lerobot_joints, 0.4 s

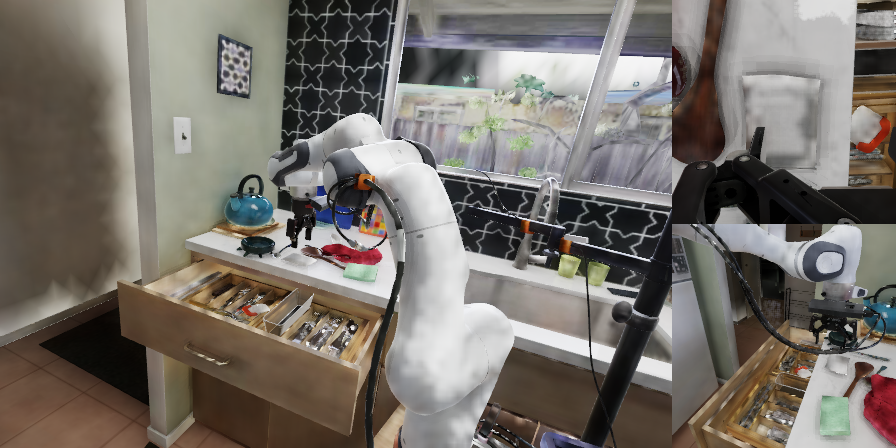R joints -11 29 -19 -82 8 111 -44, 627 -310 87, -1 -4 -100, -23 97 -4, 88. Camera -108 482 490, 58 -77 -28, -77 -62 11
{"j1.pos": -11.1, "j2.pos": 28.7, "j3.pos": -18.9, "j4.pos": -82.3, "j5.pos": 8.3, "j6.pos": 110.5, "j7.pos": -44.2, "grip.pos": 100}

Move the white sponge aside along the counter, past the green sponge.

{"j1.pos": -15.2, "j2.pos": 39.0, "j3.pos": -16.9, "j4.pos": -65.8, "j5.pos": 11.8, "j6.pos": 103.9, "j7.pos": -45.9, "grip.pos": 100}
